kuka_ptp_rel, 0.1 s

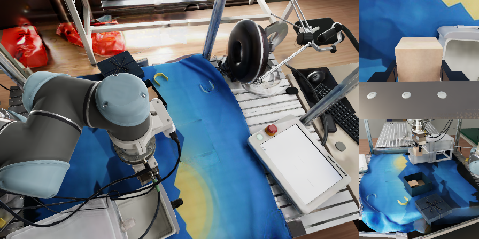R joints -24 -94 101 -97 -90 -38, 457 -80 166, 0 0 -100, 24 -97 0, 55. Camera 478 -272 815, 17 43 -89, 97 -24 7

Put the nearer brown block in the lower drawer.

PTP_REL {A1 -2.70, A2 1.06, A3 -0.99, A4 -0.04, A5 -0.01, A6 -2.22}
GRIP(44.4)
